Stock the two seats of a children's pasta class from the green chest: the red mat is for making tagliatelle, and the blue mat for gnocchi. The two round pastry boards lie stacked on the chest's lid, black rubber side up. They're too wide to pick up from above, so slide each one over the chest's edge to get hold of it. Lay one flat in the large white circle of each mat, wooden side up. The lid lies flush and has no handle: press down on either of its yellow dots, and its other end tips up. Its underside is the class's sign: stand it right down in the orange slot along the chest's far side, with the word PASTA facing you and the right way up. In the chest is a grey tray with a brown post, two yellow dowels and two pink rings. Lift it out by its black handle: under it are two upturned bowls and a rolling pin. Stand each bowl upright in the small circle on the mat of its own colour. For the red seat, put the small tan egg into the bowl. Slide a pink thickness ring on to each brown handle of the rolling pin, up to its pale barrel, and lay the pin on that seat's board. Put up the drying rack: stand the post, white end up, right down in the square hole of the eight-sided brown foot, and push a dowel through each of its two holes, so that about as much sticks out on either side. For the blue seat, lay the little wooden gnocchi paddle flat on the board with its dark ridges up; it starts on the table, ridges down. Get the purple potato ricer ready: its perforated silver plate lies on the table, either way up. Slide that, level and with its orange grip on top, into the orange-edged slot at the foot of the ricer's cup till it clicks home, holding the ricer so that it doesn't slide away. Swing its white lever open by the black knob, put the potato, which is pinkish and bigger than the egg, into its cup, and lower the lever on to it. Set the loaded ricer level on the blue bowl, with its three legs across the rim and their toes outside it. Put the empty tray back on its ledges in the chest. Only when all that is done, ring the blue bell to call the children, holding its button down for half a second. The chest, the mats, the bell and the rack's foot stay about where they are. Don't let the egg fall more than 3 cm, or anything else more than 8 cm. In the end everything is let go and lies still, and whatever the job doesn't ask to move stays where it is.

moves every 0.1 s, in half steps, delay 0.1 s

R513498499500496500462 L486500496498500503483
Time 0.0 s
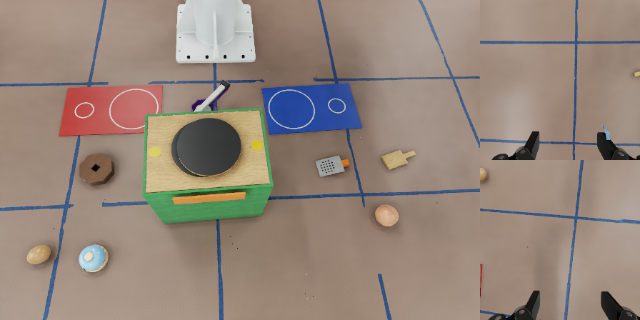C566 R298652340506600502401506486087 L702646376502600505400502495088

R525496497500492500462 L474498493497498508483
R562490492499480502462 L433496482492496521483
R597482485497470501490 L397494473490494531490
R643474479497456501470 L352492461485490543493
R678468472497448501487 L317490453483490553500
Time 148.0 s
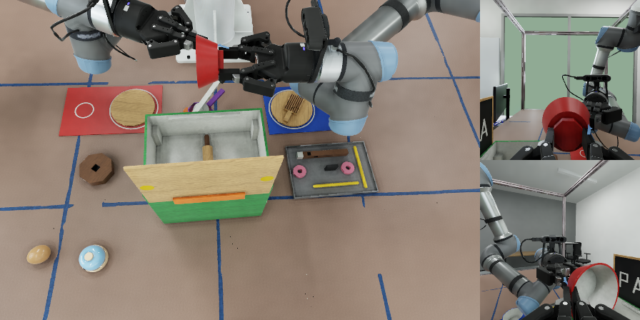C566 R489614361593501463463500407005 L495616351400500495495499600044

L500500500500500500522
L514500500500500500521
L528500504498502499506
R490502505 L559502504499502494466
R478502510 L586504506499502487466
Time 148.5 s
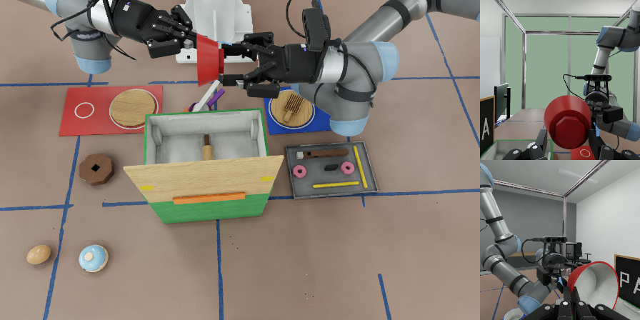C566 R489614362593501464464500407005 L496616351400501495495499600066

R456506517498504511495 L607518506501500468466
R436508523497508519495 L620530504504500448490
R403526534492514542495 L643562502506500426476
R377540541490518562495 L664590502506500407491
R350566547489518578495 L678620498509500399500
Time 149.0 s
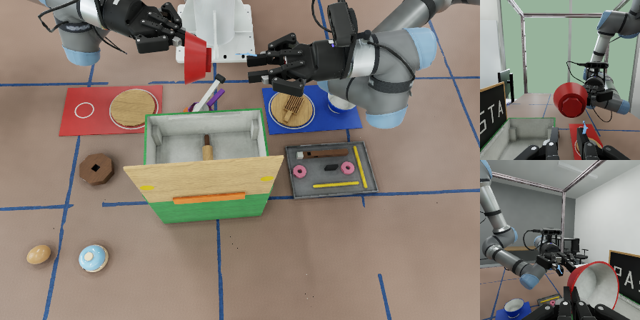C566 R482616365592508461461496408005 L511621351402520495495500600032

R328586553487518589495 L688642498508500397500
R315606554489516590495 L689656496510500398500
R308618554490512591495 L689666496511500400500
R306628553492510587495 L685672495509498402500
R307632551494506586495 L683676494508498404500
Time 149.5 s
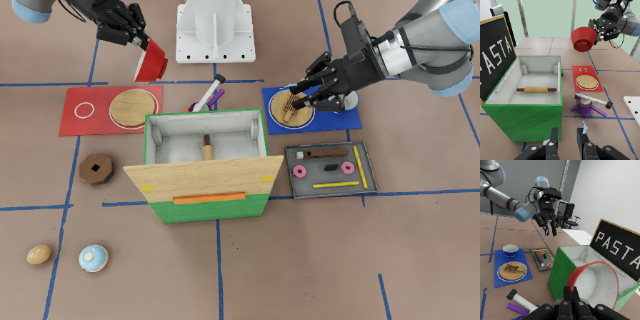C566 R457630372576543452460473413005 L538642349426568495493499600032

R310638551497504583495 L681678493508500401500
R310640551498502582495 L681680493508500401500
R311642549503500582495 L668666499508500404500
R311642549505498583495 L657650502507500405500
R311642549506496584495 L625616503507500422500
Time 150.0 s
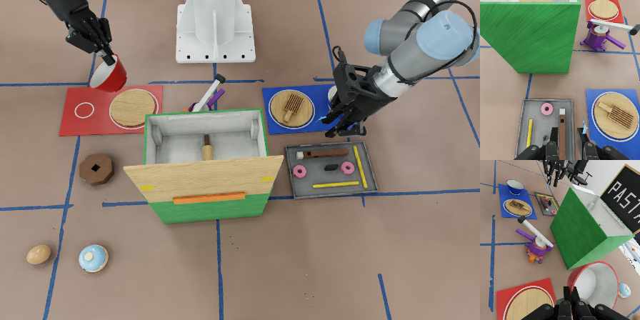C566 R429651380550570450473457414005 L564669347469595497490500600032

R311642549510494586495 L595586503506502438500
R325628546513494581495 L561552505504502460500
R339616543515492578495 L535530505503502476500
R372590535513494562495 L518516504501502487500
R402568528511494550495 L507508504501500494500
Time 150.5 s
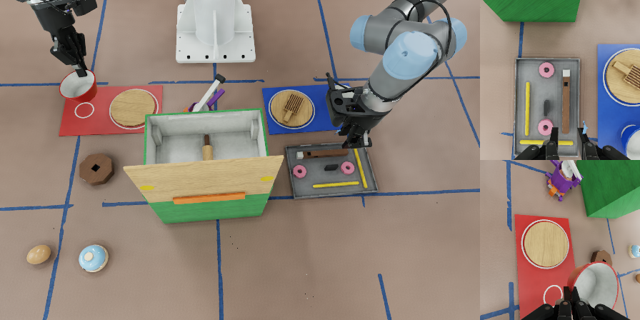C566 R402672387517588455495455411005 L578681347499600500490500599032

R436542519508496533495 L501506503
R460524511504498519495 L498504503
R480512506503498511495 L498502503
R491506504
R496504502
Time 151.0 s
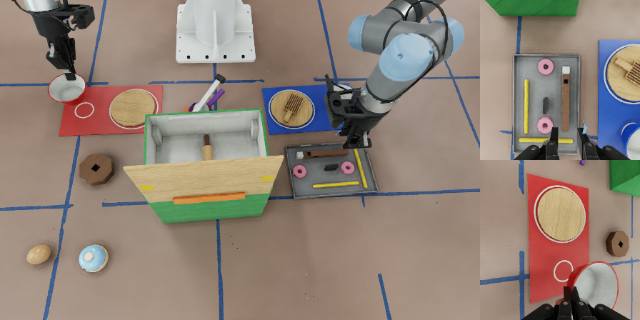C566 R392678390502591458504458409005 L579682347501600500490500599032

hold
hold
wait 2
R501512498 L498514499
R501524498 L498530499
R502552501 L497568498
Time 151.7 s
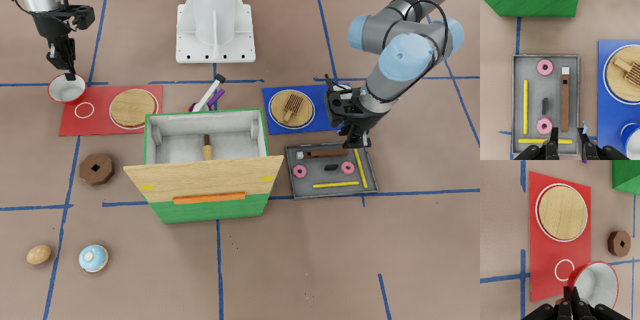C566 R392679390502591459505459409005 L579682347500600500490500600032

R502578501 L495602497
R502582501 L493606496
R502578501 L495602497
R503564499 L497584498
R503550499 L499568497
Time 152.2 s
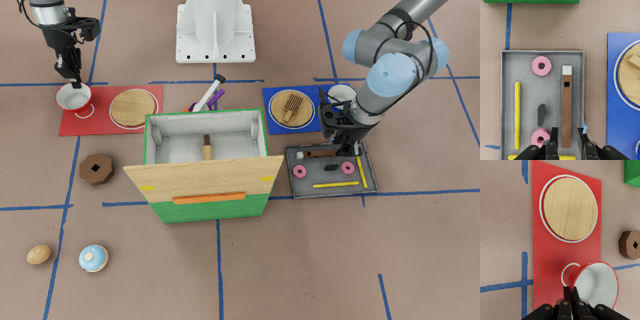C566 R392689390502591459505459409005 L578695347500600500490500599032

R501534498 L499546497
R500520500 L499528497
R500510500500502500523 L498516499500502500468
R500504500500502500523 L498508499500502500468
R500502500500502500523 L500504500500500500468
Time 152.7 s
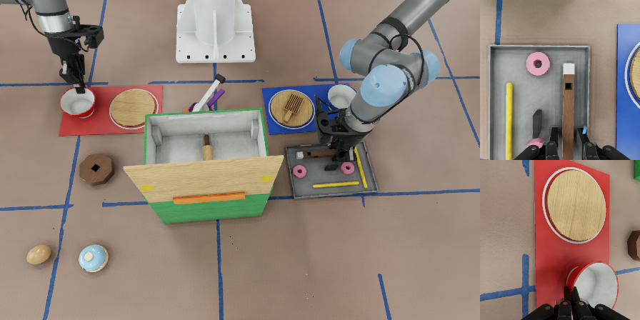C566 R392694390502591459505459409005 L578701347500600500490500600032

R500502500500502500523
R500500500500500500518 L501502498500500500479
L500502500500500500484
L500502500500500500484
L500502500500500500484
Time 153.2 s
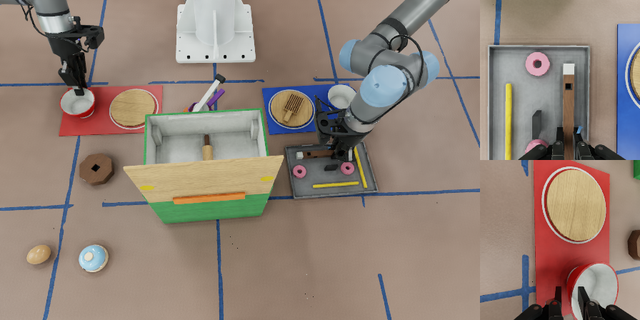C566 R392694390501591459505459409027 L578702347500600500490500600016

L502502501
hold
R500486504 L502488501
R498474511 L502474501
R497444519502498501535 L500440500498498503490
R497420527503496502535 L497410501496498510490
R497412508510490504535 L489392498490496527490
R496412488515484507535 L478384501487494544490
R497426441518480509527 L445366505480490570490
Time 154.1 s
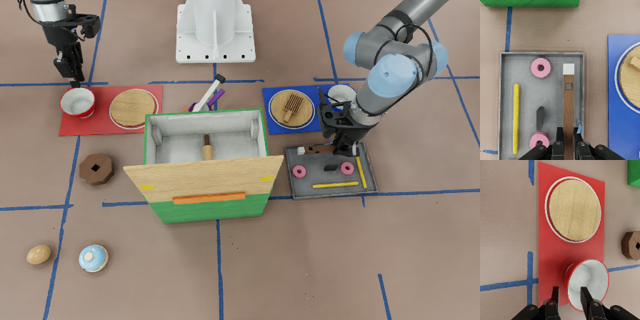C566 R392686392502592460507460408043 L577693347496600499490501599016

R495438398521476511510 L414348510475488588490
R494456348522474509500 L376336517473486599490
R497470309522472509500 L349330523475486604490
R494486279522474507500 L328334526476488603490
R494494260522474507500 L314340530478490599490
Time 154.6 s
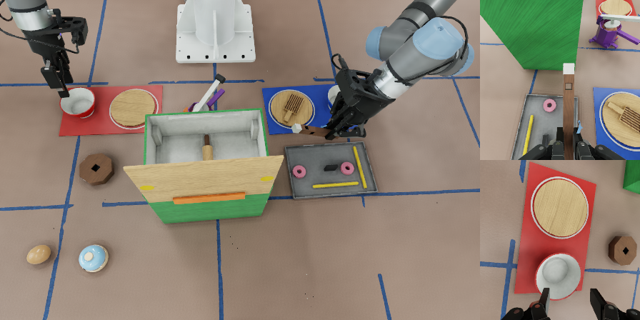C566 R391678377501596471520471406062 L562672348454588485482508598016

R495500252520476506500 L303352532481492594490
R494504246520476506500 L294358531483492591490
R495508244518478504500 L289366528484494589490
R493510243518478504500 L285372526486494586490
R493512243518478504500 L284380525486496586490
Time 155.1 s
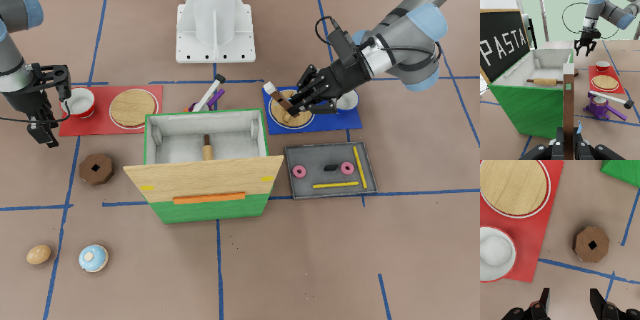C566 R391680341500598481533482407062 L532650352420554474474507596016

R493514243519478503500 L280384523487496584490
R493514243519478503500 L297398519487498577490
R494512246519476503500 L311408516489498571490
R495508263519476503500 L351428512492498554490
R495506282519476503500 L386446509495498542490
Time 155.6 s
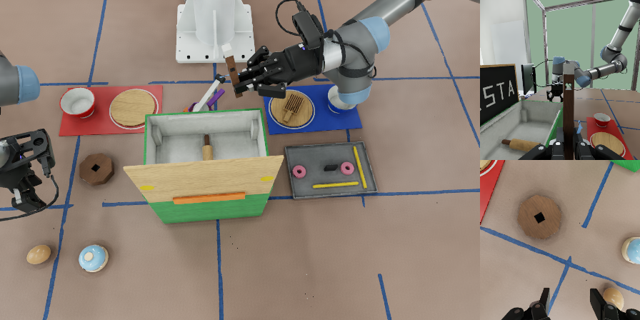C566 R390683303500600491545492411062 L500634354406515470470503595016

R495502327516482501500 L427464506497500527490
R496498367513486501500 L457480504499500516490
R498496414507490500500 L477488502499500509490
R498496447506494499500 L490494501
R499496471 L496496500
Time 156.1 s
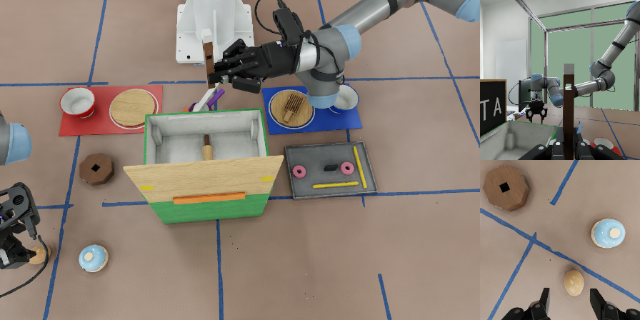C566 R389684278499600499553500415062 L489629355405501470470500595016

R498496485
R499496490
R499496494
R500496496
hold
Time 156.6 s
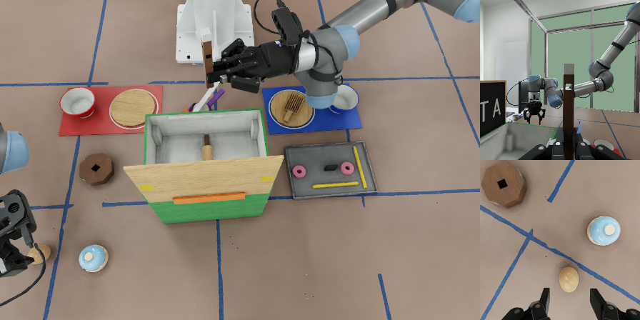C566 R389684276500600500554500416062 L489629355405500470470500595016

hold
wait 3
R499514502
R500526500
R500554500
R500580500
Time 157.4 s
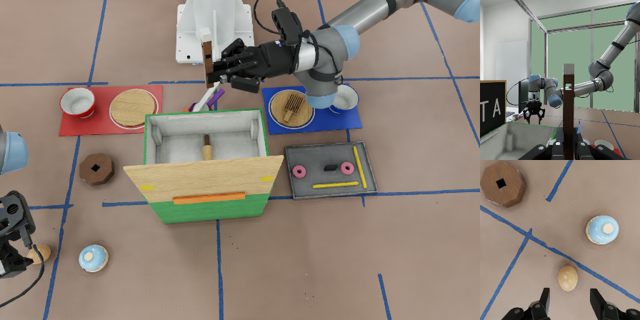C566 R389684275500600500554500416062 L489629355405500470470500595016

R503584499
R503580499
R502568501
R503556502
R503540502
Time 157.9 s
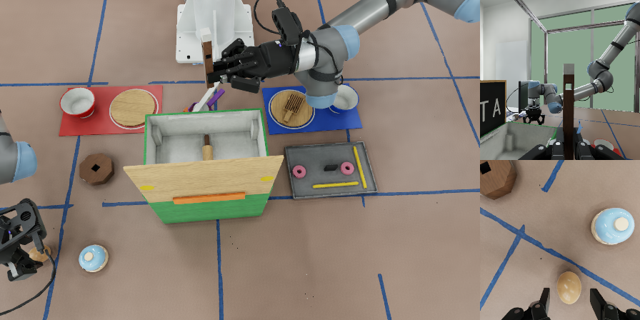C566 R389695275500600500554500416062 L489629355405500470470500595016

R503528502
R503516502500498500460
R502510504500498500460
R502506504500498500460
R502506504
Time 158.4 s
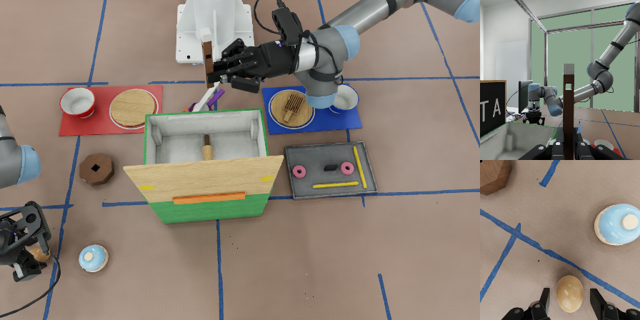C566 R389699275500600500554500416058 L489629355405500470470500595016

R501504503500498500460
R501504503500500500460
R501504503500500500460
R501504503500500500460
R498504503
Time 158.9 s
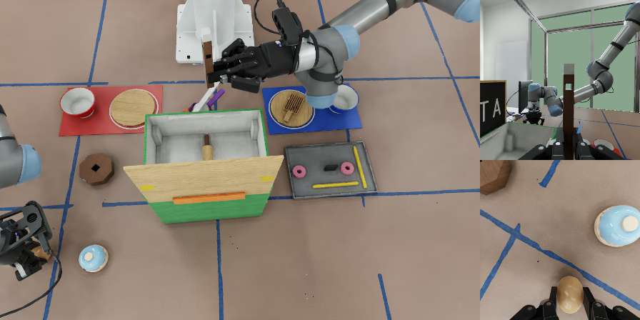C566 R389699275500600500555500416040 L489629355405500470470500595016

R498504503
R498504503
R498504503
R498504503
R498504503
R498504503
R498504503
R498502503
R498490503
R498478503
R497448512502504501490
R498422518
R498404541500508500490
R498398567500510500490
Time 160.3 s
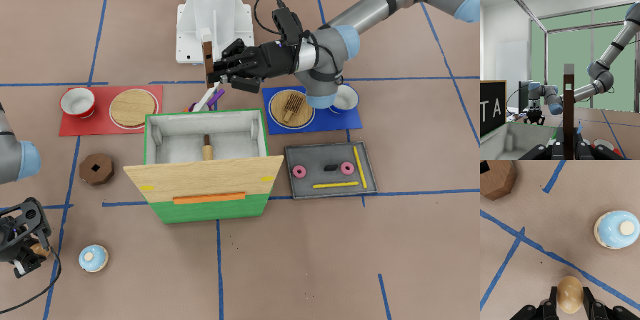C566 R390695276500600500554500416040 L489629355405500470470500595016

R501406612500514500490
R501414649500516500490
R503428684500516500490
R506440709500514500490
R505450722500514500490
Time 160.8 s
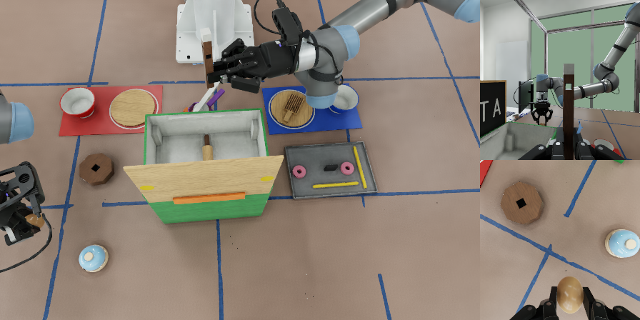C566 R390682293500600500549500413040 L489629355405500470470500595016

R506458731500514500490
R506466735500512500490
R505472737500512500490
R507478738500512500490
R507482738500514500490
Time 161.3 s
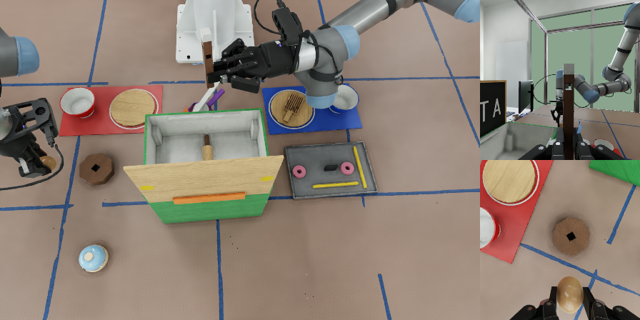C566 R391677328500600500543500410040 L489629355405500470470500595016

R506484735500514500490
R507488733498514499490
R507490715498516499490
R506494697498516499490
R505496654500516500490
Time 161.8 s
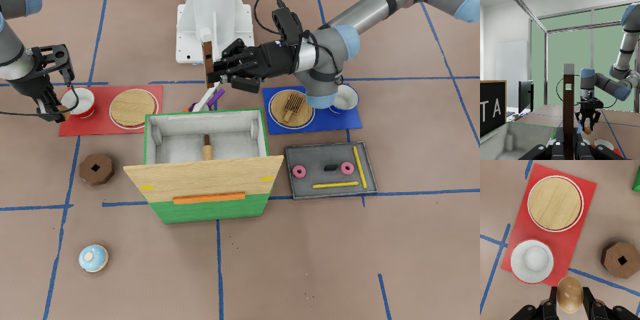C566 R392676363500600500537500407040 L489629355405500470470500595016

R504496618500514500490
R503496575500510500490
R501496543500506500490
R501496522
R501498510
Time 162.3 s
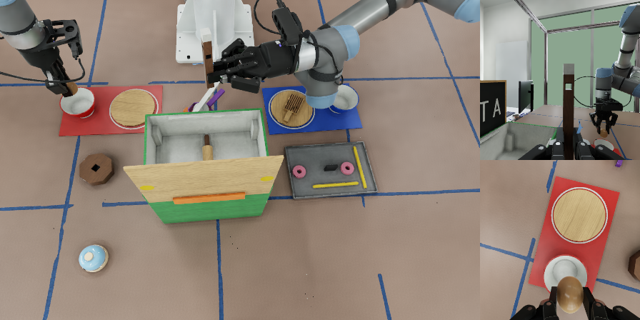C566 R393676380500600500531500405040 L489629355405500470470500595016

R501498503
hold
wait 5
R498514499
R498528499
R498564499
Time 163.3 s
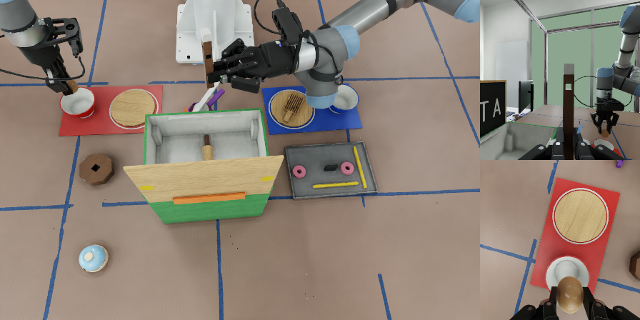C566 R393676380500600500531500405040 L489629355405500470470500595016

R499596502
R502600501
R502596501
R502578501
R501564503
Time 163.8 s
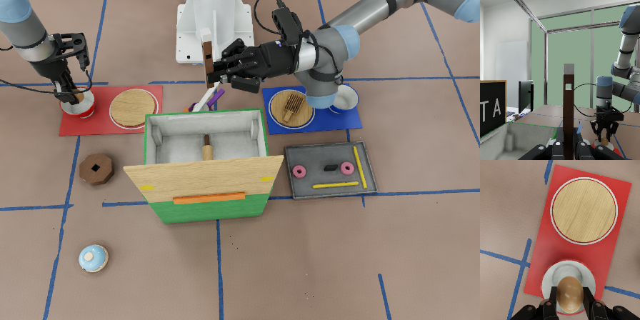C566 R393687380500600500531500405040 L489629355405500470470500595016

R501544503
R501528503
R502516501500500500514
R502508501500500500508
R500504500500500500508
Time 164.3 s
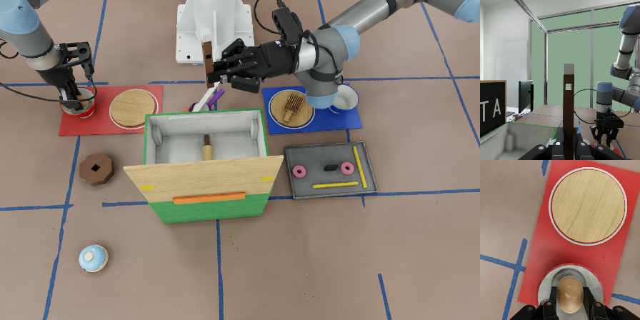C566 R393693380500600500531500405040 L489629355405500470470500595016

R500502500500500500508
R500500500500500500508
hold
hold
hold
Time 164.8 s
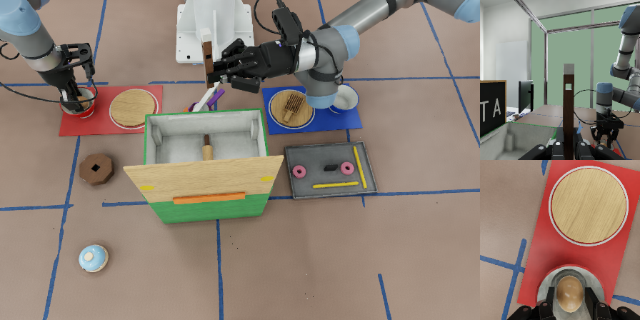C566 R393694380500600500531500405047 L489629355405500470470500595016

R500486500
R500472500
R500436500
R501404498
R511364493500500500490
R523334486500500500490
R549314474500500500490
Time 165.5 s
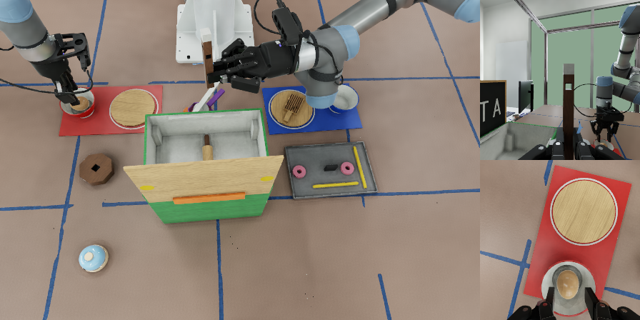C566 R393684380500600500530500405047 L489629355405500470470500595016

R569302465
R595300458500500500494
R611302451
R626308449
R636314448
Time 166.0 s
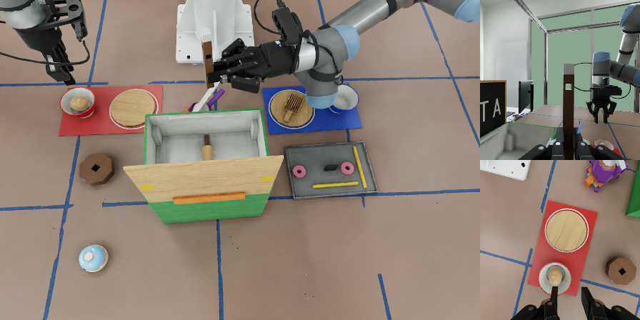C566 R405656375499600500530500405038 L489629355405500470470500595016

R648322449
R657328450
R666336450
R672344452
R680352454
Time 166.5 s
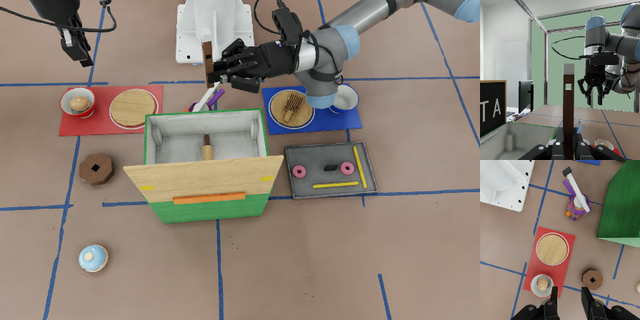C566 R427630367499600500530500405038 L489629355405500470470500595016

R685358458
R693366460
R698372463
R703380467
R707388471
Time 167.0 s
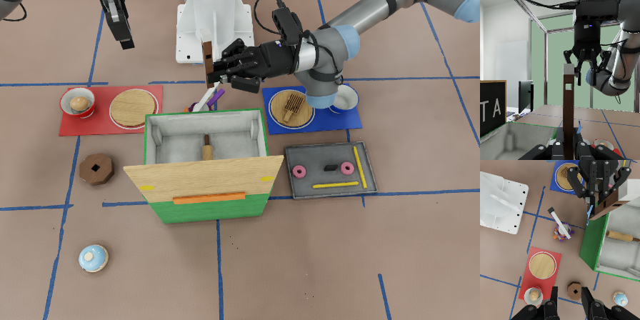C566 R455610360499600500530500405038 L489629355405500470470500595016

R694402477
R679414482
R642434488
R610450491
R570468494
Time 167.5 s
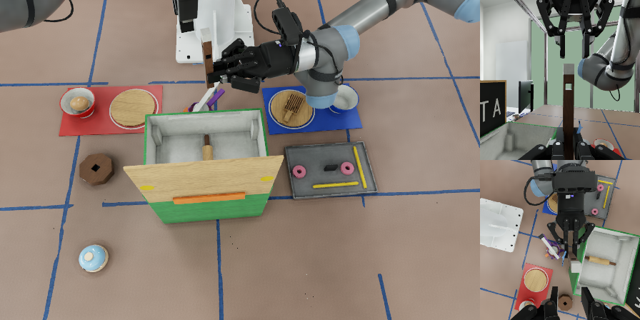C566 R483596356499600500530500405038 L489629355405500470470500595016

R543482496
R523490498
R512496500
R507498500
R504498500
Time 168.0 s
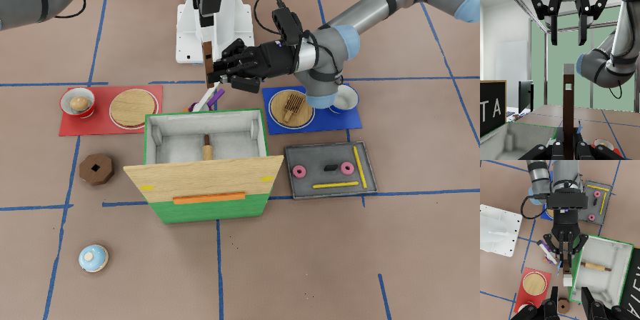C566 R489593356499600500530500405038 L489629355405500470470500595016

hold
hold
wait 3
R500512500
R499522502
R499552502
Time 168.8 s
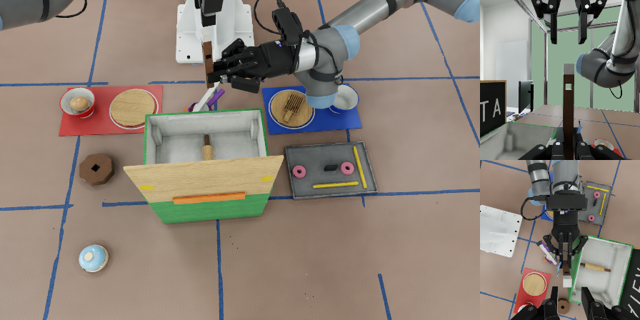C566 R490592356499600500530500405038 L489629355405500470470500595016

R496580502
R496592502
R496596502
R497582501
R497568501
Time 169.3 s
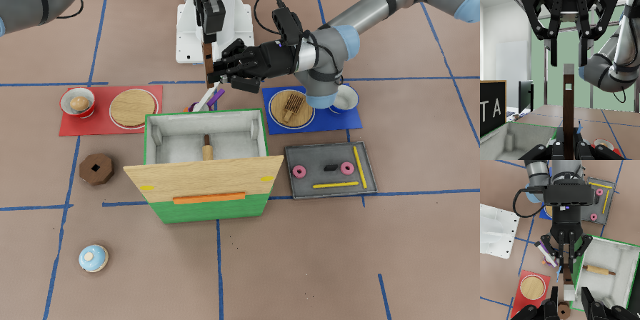C566 R490603356499600500530500405038 L489629355405500470470500595016

R497546501
R497530501
R497518501501500498462
R497510501501500498462
R496506500500500500462
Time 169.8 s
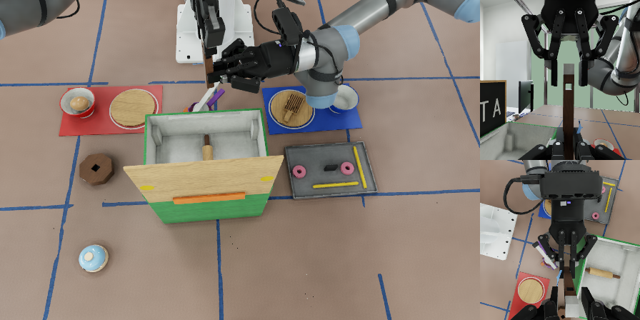C566 R490609356500600500531500405038 L489629355405500470470500595016

R497504501
R498502499500500500470
R498500499500500500483
R498500499502500501483
R500500500502500501483
L500500500500500500522
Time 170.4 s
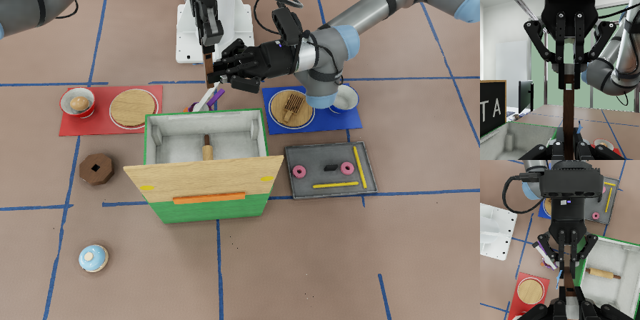C566 R490610356500600500531500405017 L489629355405500470470500595016

L500500500500500500522
L500500500500500500522
L500500500500500500522
L512500503500500500518
L525500509
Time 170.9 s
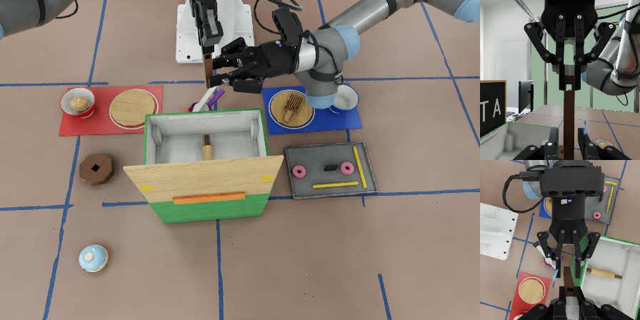C566 R490610356500600501531501405017 L489629355405500470470500595036

L554502515496500495484
L579504521492500490484
L597506518479500473484
L608510516467498458490
L634520508452500434493
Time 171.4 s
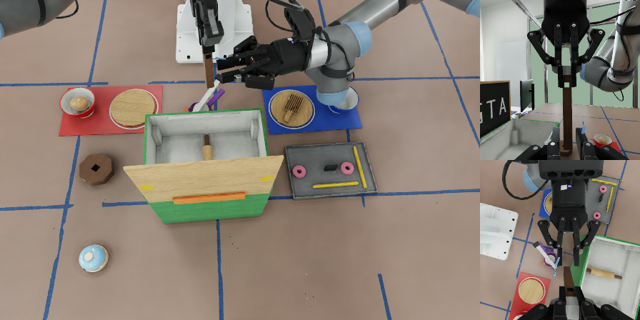C566 R490610356500600501531501405017 L497629358405503469470505595025

L658530504437502416500
L687546492427510398500
L708558484421516385500
L719574470425526379500
L726584460430532378500
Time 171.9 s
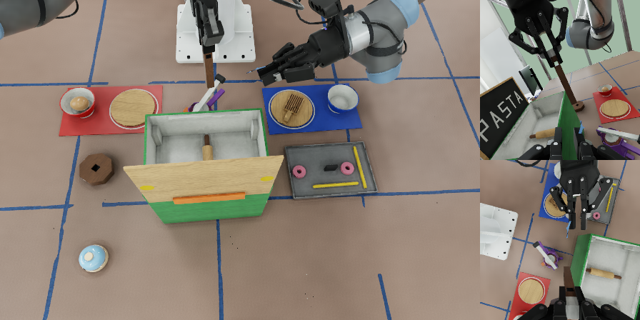C566 R490610356500600501531501405017 L521634357412534465483546587021

L725594450441542380500
L725602443450546381500
L720610435462554384500
L716616427470560387500
L710622421482566390500
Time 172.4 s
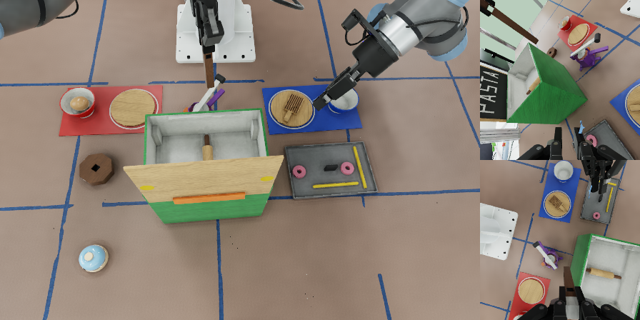C566 R490610356500600501531501405017 L553649349439571464537565566021

L704628416491572393500
L693634411507580398500
L682636409519586401500
L651622418530584415500
L621608427537578429500
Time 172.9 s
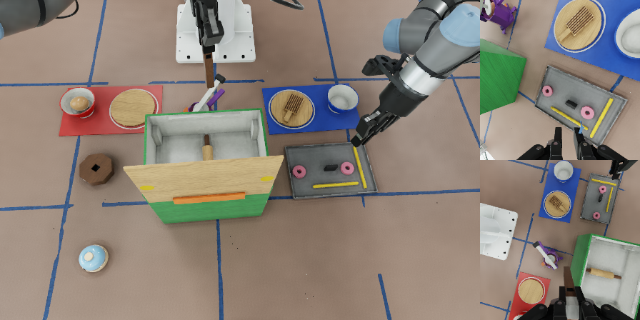C566 R490610356500600501531501405017 L583669336475594478586532539021

L586580445535562449500
L560558460531548463500
L537536476521530478500
L521520485513518487500
L511510493507510493500
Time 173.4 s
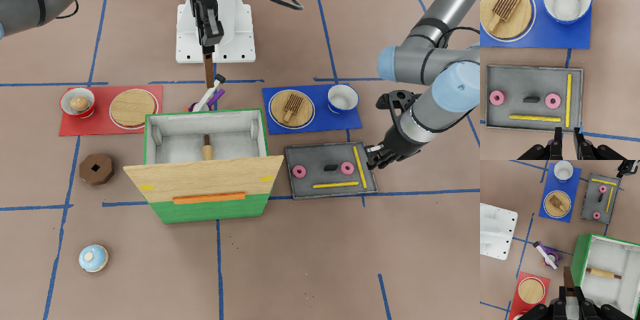C566 R490610356500600501531501405017 L595681328498600498599502512021

L507506497504504498500
L504502498
hold
hold
hold
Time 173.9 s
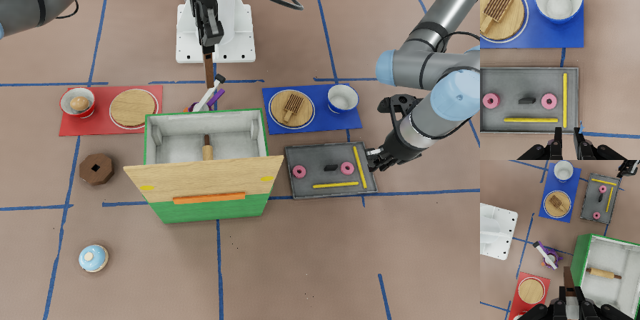C566 R490610356500600501531501405017 L596682327500600500600500509021

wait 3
L499516497
L498530492
L498568485
L496600481
L495608485
